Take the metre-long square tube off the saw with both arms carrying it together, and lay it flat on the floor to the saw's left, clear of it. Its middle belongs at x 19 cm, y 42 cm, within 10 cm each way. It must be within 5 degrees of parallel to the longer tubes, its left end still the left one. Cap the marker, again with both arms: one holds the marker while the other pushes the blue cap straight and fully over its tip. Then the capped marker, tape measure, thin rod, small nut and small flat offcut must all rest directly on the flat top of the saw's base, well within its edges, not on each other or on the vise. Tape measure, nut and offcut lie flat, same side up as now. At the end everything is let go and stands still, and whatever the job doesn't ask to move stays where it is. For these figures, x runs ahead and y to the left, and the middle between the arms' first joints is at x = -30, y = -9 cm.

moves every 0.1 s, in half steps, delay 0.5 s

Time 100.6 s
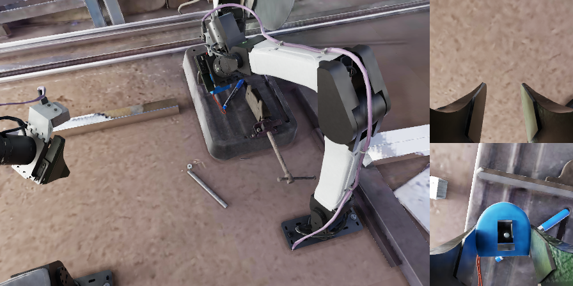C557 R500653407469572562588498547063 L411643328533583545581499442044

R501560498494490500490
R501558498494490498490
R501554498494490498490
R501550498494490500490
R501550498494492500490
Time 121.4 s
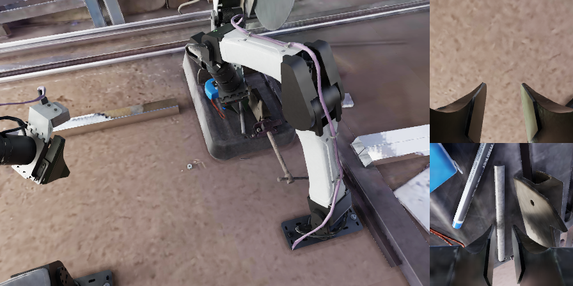C557 R519659389533590529594465501021 L411643328533583545581499442044

R449456426502496515500
R441456418505496520500
R452454431506496518500
R450456433507496520512
R445460436508498523512
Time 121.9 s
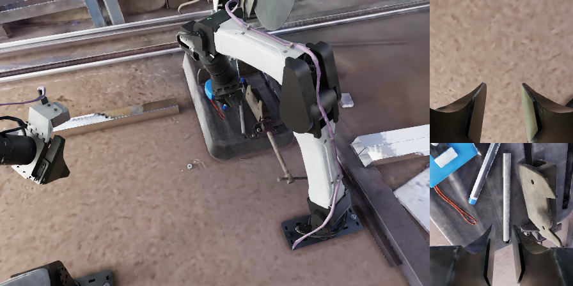C557 R513653385531591529594467503021 L411643328533583545581499442044

R435462427510496525507
R442462439510496525500
R441470443511496528500
R440480445513498528500
R434486443513496530500
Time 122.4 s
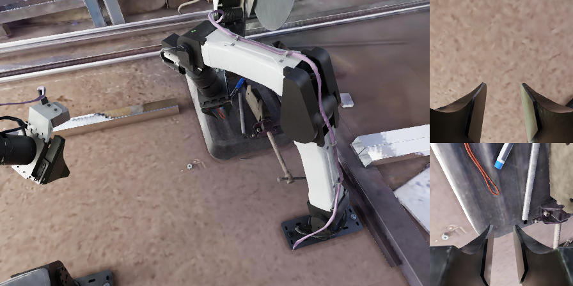C557 R504652373526591532596471505033 L411643328533583545581499442044

R433504447515494531500
R439518459514496533500
R446526469516496533500
R450504485515498531500
R449496491515496531500
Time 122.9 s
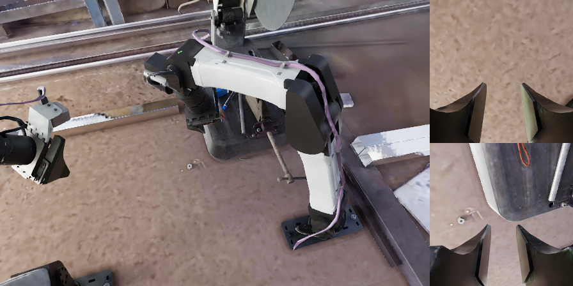C557 R494655361518591537597478508033 L411643328533583545581499442044

R449490497517496531500
R458496493516496527500
R461492492514496524500
R459482497514496524500
R461476500515498523500
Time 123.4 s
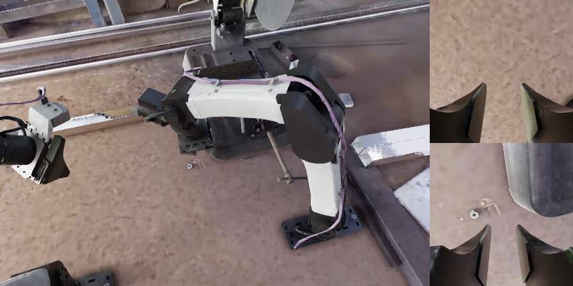C557 R489666354510591540598485510033 L411643328533583545581499442044

R465472501513498522500
R467470500513498520500
R471472501512496518500
R471470499512496518500
R471468501510496517500
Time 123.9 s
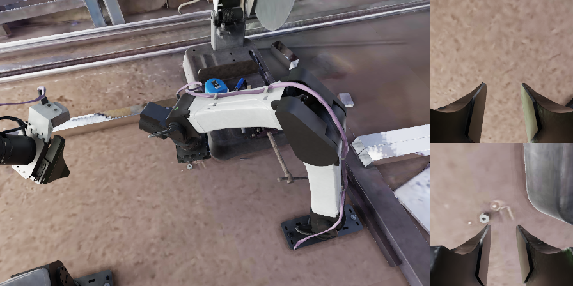C557 R487674352505590543599490511033 L411643328533583545581499442044

R473464501510498515500
R475460502510498515500
R477458502509498513500
R479458501509498513500
R479458501507498512500
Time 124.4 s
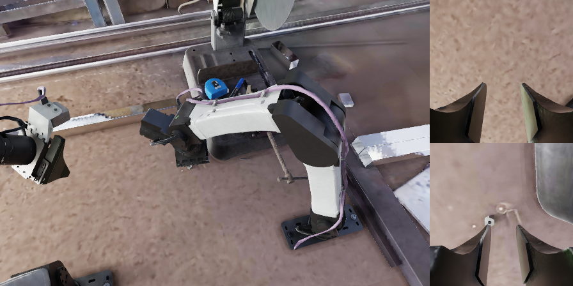C557 R486677351502590544599493511033 L411643328533583545581499442044

R479458501507498512500
R481460501507498512500
R484470504506498510500
R488482505505500505500
R493494504
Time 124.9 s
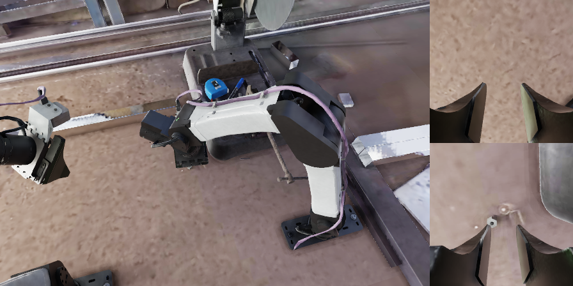C557 R485677351500589545599494511033 L411643328533583545581499442044

R493498502
R493498502
R496498501
R498502501
hold
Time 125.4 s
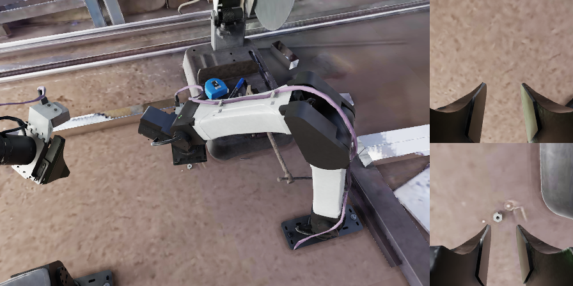C557 R483672351496587548599498512033 L411643328533583545581499442044

hold
hold
hold
hold
hold
